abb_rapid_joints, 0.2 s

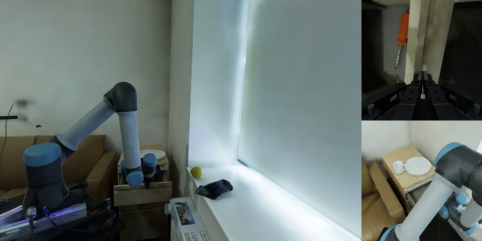R joints -211 -41 127 -176 -56 2, 529 -1 130, 30 47 -83, -44 -70 -56, 1. Camera -204 -851 713, 78 61 -13, 61 -79 1
MoveAbsJ [-210.9,-41.2,126.6,-176.4,-56.2,1.6], vmax, fine, tool0;
g_MoveTo 1.3;

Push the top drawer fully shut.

MoveAbsJ [-209.6,-39.7,124.9,-176.9,-54.2,2.8], vmax, fine, tool0;
g_MoveTo 0.1;
